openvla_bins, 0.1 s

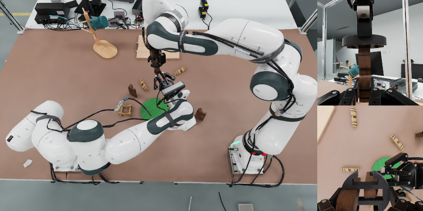R -13 -236 963, 1 44 90, 50 77 -39, 83. L -5 -186 1026, -48 -85 23, 87 -44 21, 21. Camera 1123, -1 -44 -90

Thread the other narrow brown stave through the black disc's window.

128 128 128 128 128 128 125 128 127 125 128 128 128 0
